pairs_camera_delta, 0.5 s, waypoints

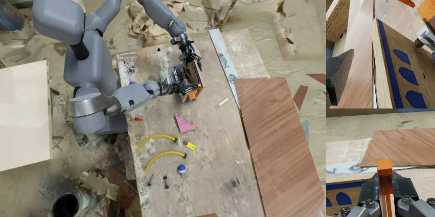R 209 -132 860, 93 -11 35, 22 94 -28, 13. L 209 -225 920, 41 91 7, -63 23 74, 79. Camera 1088, 1 -26 -96

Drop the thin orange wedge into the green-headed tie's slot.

R: position x=+15 y=-16 z=+9 rotation rx=+0.7 ry=+1.7 rz=-1.4 grip=-13 | L: grip=+1
